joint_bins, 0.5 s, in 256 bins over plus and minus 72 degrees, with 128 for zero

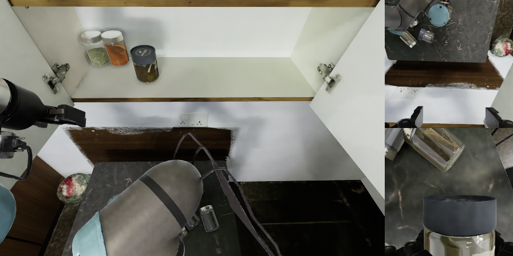R joints 136 -38 111 -162 -90 -21, 283 250 142, -1 0 -100, -92 38 1, 85. L joints 72 -127 111 -103 -81 -16, 375 299 785, 50 0 -87, -1 100 -1, 87. Camera 77 -2 1115, 65 -2 -76, -2 -100 1

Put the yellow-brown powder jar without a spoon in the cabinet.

123 113 135 136 128 120 173 128 128 128 128 128 128 255
